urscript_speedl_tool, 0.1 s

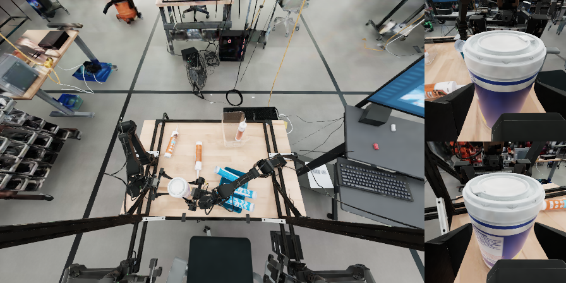R -155 856 86, -90 34 27, 29 0 96, 78. L -254 862 109, 93 34 -15, -15 0 -99, 77. Camera 1031, -1 91 42, 100 1 0

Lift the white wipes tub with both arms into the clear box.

speedl(in_tool([0.015, -0.001, -0.001, 0.00, 0.00, 0.00]), a=5) # right
rq_move(22) # right
speedl(in_tool([0.000, 0.000, 0.000, 0.00, 0.00, 0.00]), a=5) # left
rq_move(23) # left
